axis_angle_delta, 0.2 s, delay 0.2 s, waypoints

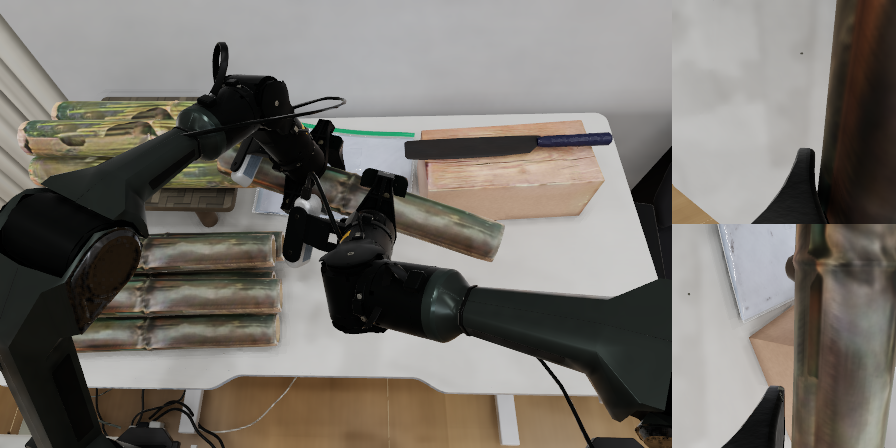R 314 -10 300, 72 -11 -69, 65 -23 72, 91. L 394 63 242, 9 -32 -94, 92 -34 20, 67. Camera 0 1 855, 47 7 -88, 3 -100 -6

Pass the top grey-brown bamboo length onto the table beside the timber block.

right position: 0.0 0.0 -0.1; rotation: -0.50 0.72 -0.48 0.2; gripper: 9.2
left position: 0.4 -0.1 0.9; rotation: -0.64 -0.63 0.43 2.0; gripper: 4.5
